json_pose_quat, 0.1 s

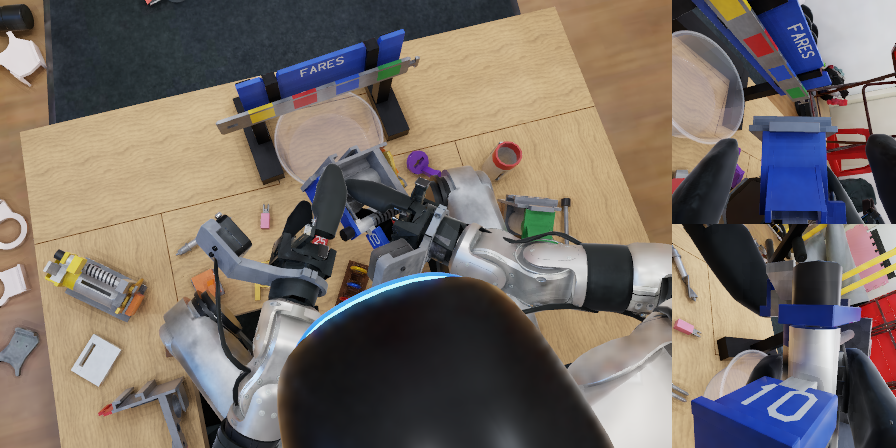R 260 -47 372, 76 61 -24, 49 -29 82, 30. L 273 -8 389, 81 -54 -23, -2 -43 90, 79. Camera 118 34 942, 21 -9 -97, -38 -92 0
{"right": {"position": [0.260, -0.047, 0.372], "rotation": [0.102, 0.523, 0.587, 0.610], "gripper": 0.030}, "left": {"position": [0.273, -0.008, 0.389], "rotation": [0.481, 0.749, 0.236, 0.390], "gripper": 0.079}}

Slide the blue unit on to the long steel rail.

{"right": {"gripper": 0.000}, "left": {"position": [0.279, -0.013, 0.385], "rotation": [0.479, 0.751, 0.236, 0.388], "gripper": 0.080}}
